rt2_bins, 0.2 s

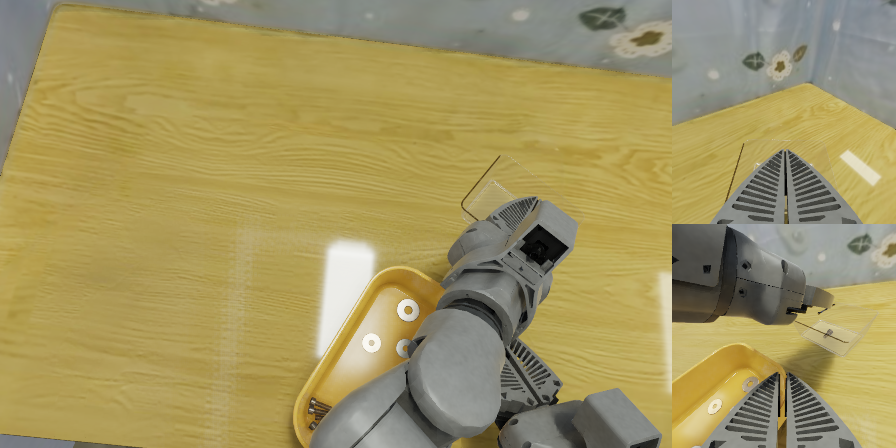R 376 -127 59, 81 22 -54, 11 -97 -23, 7. L 518 -198 87, 61 -57 -55, -68 -73 1, 0. Camera 341 87 655, 28 -7 -96, -5 -100 6

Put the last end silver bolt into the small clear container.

0 128 128 128 128 128 128 251 129 127 127 128 128 128 255
